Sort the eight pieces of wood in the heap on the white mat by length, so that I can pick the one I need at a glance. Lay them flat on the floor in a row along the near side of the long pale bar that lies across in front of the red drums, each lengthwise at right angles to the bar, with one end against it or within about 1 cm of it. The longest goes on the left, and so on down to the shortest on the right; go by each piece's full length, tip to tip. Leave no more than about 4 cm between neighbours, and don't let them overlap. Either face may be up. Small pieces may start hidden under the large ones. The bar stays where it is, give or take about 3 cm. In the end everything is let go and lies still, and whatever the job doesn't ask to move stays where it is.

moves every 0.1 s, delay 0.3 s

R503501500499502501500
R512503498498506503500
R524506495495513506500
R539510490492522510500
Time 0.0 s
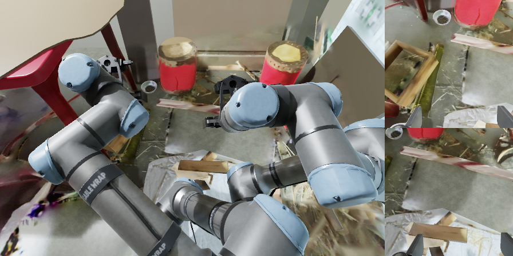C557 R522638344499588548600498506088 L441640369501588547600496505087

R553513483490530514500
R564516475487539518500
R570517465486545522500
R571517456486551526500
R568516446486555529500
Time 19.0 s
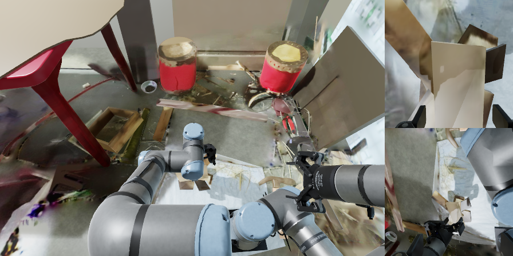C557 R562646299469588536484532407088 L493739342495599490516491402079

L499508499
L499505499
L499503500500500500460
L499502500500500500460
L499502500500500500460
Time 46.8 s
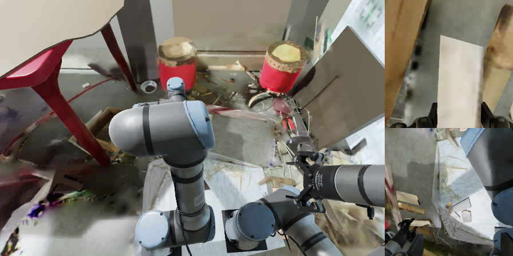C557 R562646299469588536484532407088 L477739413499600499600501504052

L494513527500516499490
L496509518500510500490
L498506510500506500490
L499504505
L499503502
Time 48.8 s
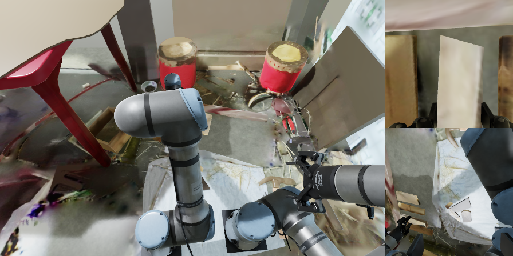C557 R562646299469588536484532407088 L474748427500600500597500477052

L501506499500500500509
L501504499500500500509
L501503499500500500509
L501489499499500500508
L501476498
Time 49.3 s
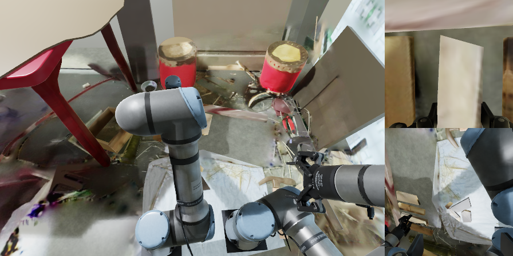C557 R562646299469588536484532407088 L474751428500600500597500477053

L501460498
L501445500
L501454500
L501466500
L501479500
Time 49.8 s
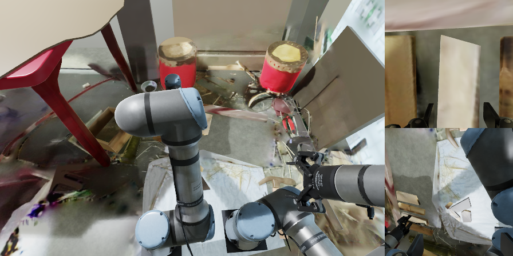C557 R562646299469588536484532407088 L474744428500600499597500477061

L501488500
L501494500
L501498500
hold
L500503500
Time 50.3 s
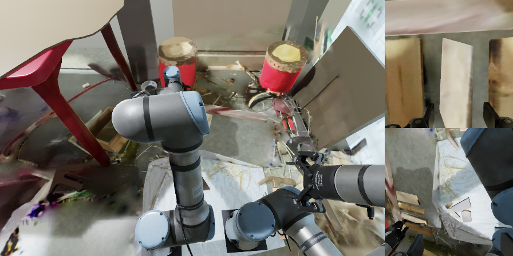C557 R562646299469588536484532407088 L474736427500600499597500477061

L500504500
L500504500
L500504500
L500504499
L500503499
hold
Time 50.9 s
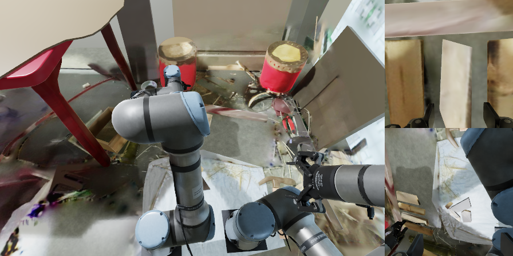C557 R562646299469588536484532407088 L474736428500600500597500477061

hold
hold
hold
hold
hold
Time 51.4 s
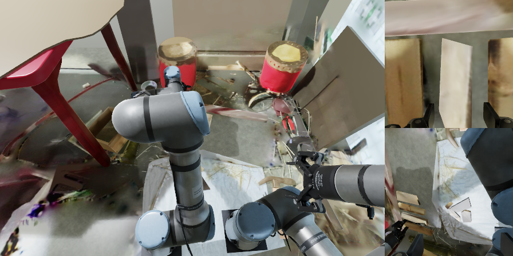C557 R562646299469588536484532407088 L474737427500600499597500477061

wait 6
L500498500501499500500
L501497496501497500500
L501495489501493500500
L503494481500489500500
L504492472500484500500
L505490463500480500500
L507489455500475500500
L508488447500471500500
L509488440499467500500
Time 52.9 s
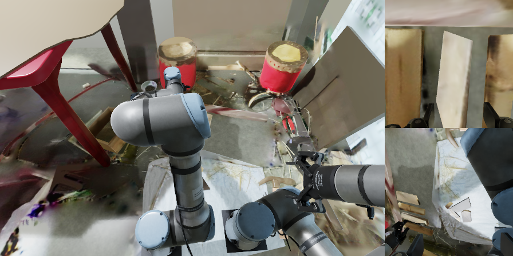C557 R562646299469588536484532407088 L475734421500600500599500489061

L509488433499464500500
L509490427499461500500
L509492422500459500500
L510494418500457500500
L510497415500456500500
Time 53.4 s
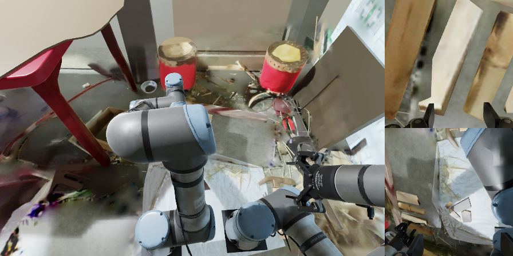C557 R562646299469588536484532407088 L478731406500600500598500520061

L510501413500455500500
L510504412499455500500
L509508412499455501500
L509511413499456501500
L508514415499456501500
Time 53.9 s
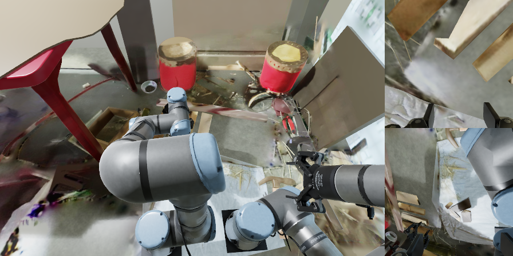C557 R562646299469588536484532407088 L482729381500600500579501561061

L507516418500458501500
L506518422500460501500
L506519427500462501500
L505520432500465501500
L505520439500468500500
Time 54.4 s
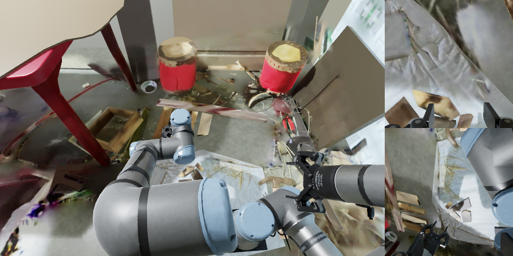C557 R562646299469588536484532407088 L485732356499600499544501590061

L504519447500472500500
L503517455500477500500
L503514464499482500500
L502511474499487500500
L501507483499492500500
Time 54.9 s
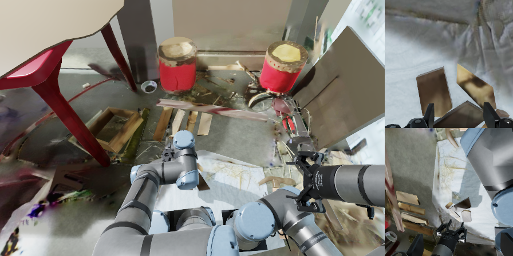C557 R562646299469588536484532407088 L487738337499600499511501599061

L501505490499495500500
L501503494
L501502496
L501501497
L500501498
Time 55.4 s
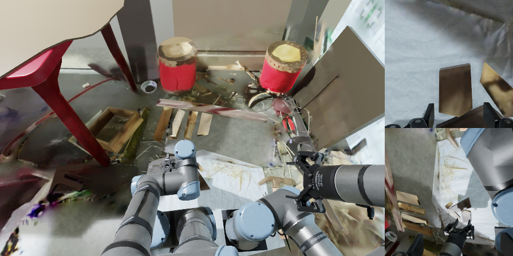C557 R562646299469588536484532407088 L488740331499600498500502600061

hold
hold
hold
hold
hold
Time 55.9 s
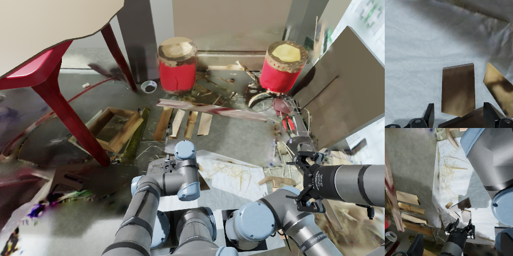C557 R562646299469588536484532407088 L488740331499600498500502600061

L500506500
L500512500502500500500
L499518500
L499521500502500499500
L499519499
L499518499
L500516500
L500516500
L500516500
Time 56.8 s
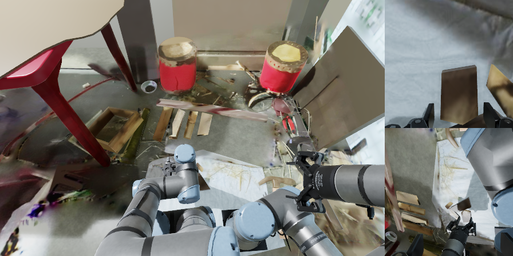C557 R562646299469588536484532407088 L488746331500600499500501600061

L500513500
L500511500
L500507500
L500504500
L500502500501500500460
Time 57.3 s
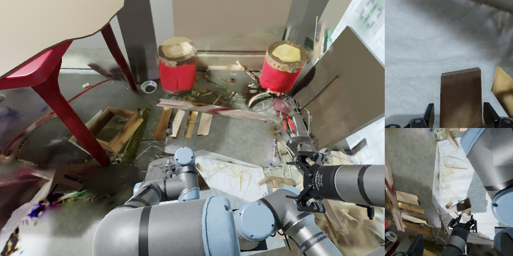C557 R562646299469588536484532407088 L488750330500600499500501600061

L500501501501500500460
L500501501501500500460
hold
L500500500500500500460
L500500500500500500460
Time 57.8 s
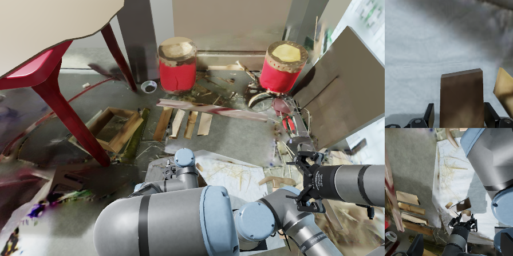C557 R562646299469588536484532407088 L488751330500600500500500600051

L500486500500500500460
L500471500
L513455512
L525444525
L525453523
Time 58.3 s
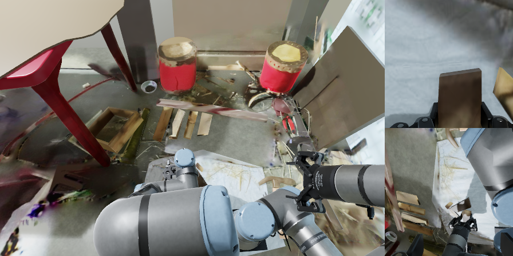C557 R562646299469588536484532407088 L488750330500600500500500600050

L520466518
L513479511
L507489506
L504494503
L502496502
